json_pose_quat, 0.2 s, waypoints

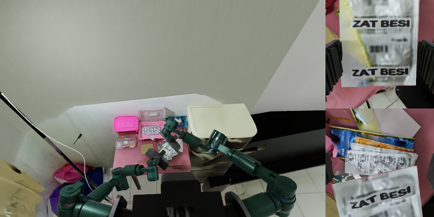R 449 -23 118, 27 -17 -95, -78 -61 -11, 80. L 358 59 114, 48 -16 -86, -62 -76 -20, 62. Camera -126 46 1221, 63 -1 -77, -4 -100 -2
{"right": {"position": [0.449, -0.023, 0.118], "rotation": [0.015, 0.883, -0.441, 0.159], "gripper": 0.080}, "left": {"position": [0.358, 0.059, 0.114], "rotation": [0.013, -0.900, 0.349, -0.260], "gripper": 0.062}}

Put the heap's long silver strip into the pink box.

{"right": {"position": [0.494, -0.060, 0.202], "rotation": [0.014, 0.882, -0.443, 0.158]}, "left": {"position": [0.358, 0.059, 0.115], "rotation": [0.011, -0.900, 0.349, -0.260], "gripper": 0.058}}
